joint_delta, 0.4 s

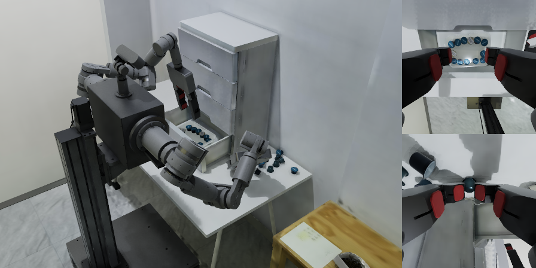R joints 136 -88 63 74 46 -80 -32, 561 -104 22, 28 60 -75, -90 43 2, 3. L joints -159 -95 139 -99 -52 132 -76, 468 227 231, 22 0 -97, -5 -100 -2, 106. Camera -550 -1267 1316, 49 67 -56, 81 -59 0

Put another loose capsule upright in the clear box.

R512508507531507466521497 L495498500509501498505501
